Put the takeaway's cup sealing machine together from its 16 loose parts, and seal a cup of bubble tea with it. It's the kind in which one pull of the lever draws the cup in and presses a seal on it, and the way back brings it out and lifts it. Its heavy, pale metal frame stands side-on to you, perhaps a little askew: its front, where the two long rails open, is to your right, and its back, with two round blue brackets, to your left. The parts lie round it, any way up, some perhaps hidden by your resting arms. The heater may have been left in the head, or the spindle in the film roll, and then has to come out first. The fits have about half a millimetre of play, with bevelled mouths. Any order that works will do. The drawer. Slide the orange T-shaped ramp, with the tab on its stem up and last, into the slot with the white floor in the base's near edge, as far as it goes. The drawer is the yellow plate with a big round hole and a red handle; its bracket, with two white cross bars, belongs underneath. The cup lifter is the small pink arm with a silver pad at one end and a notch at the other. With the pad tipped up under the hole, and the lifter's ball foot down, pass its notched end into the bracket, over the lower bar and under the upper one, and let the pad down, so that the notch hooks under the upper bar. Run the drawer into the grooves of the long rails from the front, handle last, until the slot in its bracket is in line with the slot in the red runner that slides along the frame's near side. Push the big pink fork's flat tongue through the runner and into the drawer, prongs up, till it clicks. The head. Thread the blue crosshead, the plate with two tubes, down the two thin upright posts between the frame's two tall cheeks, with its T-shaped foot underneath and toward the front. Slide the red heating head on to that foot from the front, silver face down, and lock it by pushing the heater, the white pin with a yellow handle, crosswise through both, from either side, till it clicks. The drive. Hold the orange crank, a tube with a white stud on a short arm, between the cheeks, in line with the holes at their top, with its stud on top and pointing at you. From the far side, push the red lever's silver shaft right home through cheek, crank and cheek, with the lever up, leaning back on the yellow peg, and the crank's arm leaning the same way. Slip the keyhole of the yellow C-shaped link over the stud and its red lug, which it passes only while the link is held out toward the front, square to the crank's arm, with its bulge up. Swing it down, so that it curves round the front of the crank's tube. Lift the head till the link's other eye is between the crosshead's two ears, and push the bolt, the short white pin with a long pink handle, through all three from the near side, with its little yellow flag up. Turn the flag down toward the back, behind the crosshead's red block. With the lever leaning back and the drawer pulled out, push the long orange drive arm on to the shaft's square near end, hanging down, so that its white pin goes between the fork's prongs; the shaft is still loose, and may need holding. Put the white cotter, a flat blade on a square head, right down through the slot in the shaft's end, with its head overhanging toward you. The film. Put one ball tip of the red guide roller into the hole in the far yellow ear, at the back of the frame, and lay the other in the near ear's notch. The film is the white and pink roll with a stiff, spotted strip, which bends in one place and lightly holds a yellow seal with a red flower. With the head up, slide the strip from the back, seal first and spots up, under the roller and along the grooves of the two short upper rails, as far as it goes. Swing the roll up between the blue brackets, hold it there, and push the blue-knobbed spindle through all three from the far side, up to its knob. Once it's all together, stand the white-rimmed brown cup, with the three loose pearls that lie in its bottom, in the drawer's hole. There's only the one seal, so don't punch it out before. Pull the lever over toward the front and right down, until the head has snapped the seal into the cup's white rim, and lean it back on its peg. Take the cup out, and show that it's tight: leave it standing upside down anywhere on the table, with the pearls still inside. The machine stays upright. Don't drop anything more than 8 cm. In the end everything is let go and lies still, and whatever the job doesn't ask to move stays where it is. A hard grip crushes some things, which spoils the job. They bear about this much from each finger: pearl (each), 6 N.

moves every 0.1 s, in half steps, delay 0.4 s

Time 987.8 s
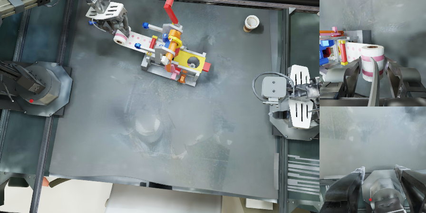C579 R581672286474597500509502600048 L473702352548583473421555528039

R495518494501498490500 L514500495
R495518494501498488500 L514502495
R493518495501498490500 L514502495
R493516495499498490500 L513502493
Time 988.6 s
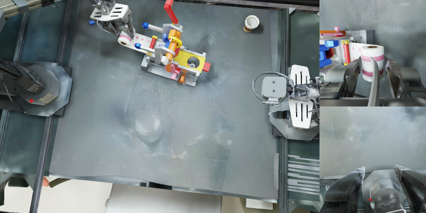C579 R581672286474597501509502600048 L477702351548583473421555528039

R493516495501498490500 L514502495
R494518497501498490500 L510502495
R495518494501498490500 L508502497
R493518495501498490500 L504502498
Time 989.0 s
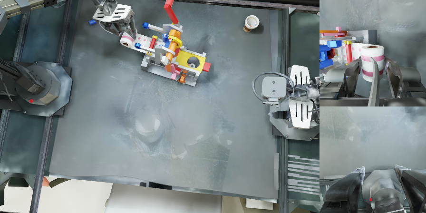C579 R581672285474597500509502600048 L479702350548583473421555528039

R495518494499498490500
R495518494499498490500
R493518495501498490500
R493518495501498490500
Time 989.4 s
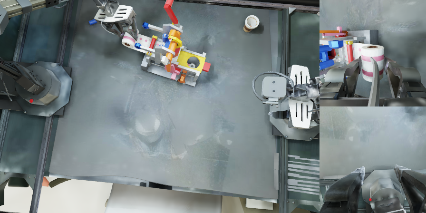C579 R581672285474597500509502600048 L480702350548583473421555528039

R493518495501498490500
R493520495499498488500
R495518494499498490500
R493518495501498490500
R493518495501498490500
R494518497501498490500
R494518497501498490500
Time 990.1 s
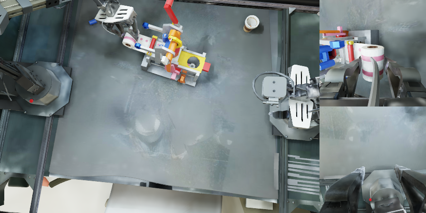C579 R581672285474597500509502600048 L480702350549583473421555528039

R493518495501498490500
R493518495499498490500
R493518495499498490500
R493518495499498490500
R493518495501498490500
R493518495501498490500
R493518495501498490500
R495518494501498490500
R493518495501498490500
R495518494499498490500
R495518494499498488500
R493518495501498490500 L502502500
R493518495501498490500 L504500500
R493518495501498490500 L506500497
R493518495499498490500 L506502497
R493518495499498490500 L506502497
R493518495501498490500 L500500500
R495520494501498488500
R493518495501498490500 L500500498
R493516495499498490500
R493518495499498490500 L500498498500500500519
R495518494501498490500 L500500498500500500519
R495518494501498490500 L500500498500500500516
R494518497501498488500
R493518495501498488500
R493516495499498490500
R495518494499498490500
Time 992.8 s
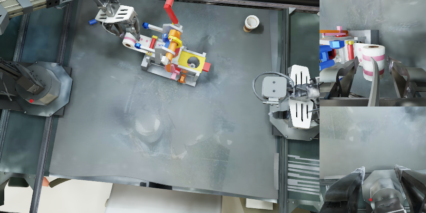C579 R581672286474596501510502600048 L480702350548583474421555528056

R493516495499498490500
R493516495501498490500
R493518495501498490500
R495518494501498490500
R493516495501498490500
R493516495499498490500
R493518495499498490500
R495518494501498490500
R493516495501498490500
R493518495501498490500
R493516495499498490500
R493516495499498490500
R493516495499498490500
R493516495501498490500
R493516495501498490500
R493518495501498490500
R495518494501498490500
R495518494499498490500
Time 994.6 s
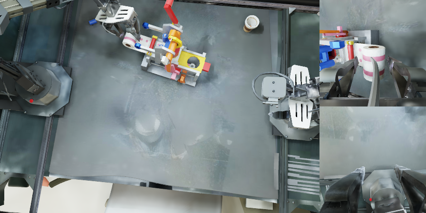C579 R581672285474597500509502600048 L480702350548583474421555528056

R493516495499498490500
R493518495501498490500
R493518495501498490500
R493516495501498490500
R493516495499498490500
R493516495499498490500
R493516495499498490500
R495518494501498490500
R493516495501498490500
R494518497501496490500 L492488505
R496518496501498490500 L485474508
R493516495499498490500 L479466514
R493518495499498490500 L480460522
R493518495501498490500 L469462533506508503484
R494518497501498490500 L456462541513516509484
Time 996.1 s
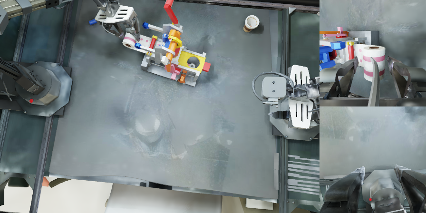C579 R581672285474597500509502600048 L479701349548583472421554528056

R493518495501498490500 L441472550517526512491
R494518497501498490500 L437478555522532516500
R494518497501498490500 L433492557522534518500
R493518495501498490500 L431504557522534518500
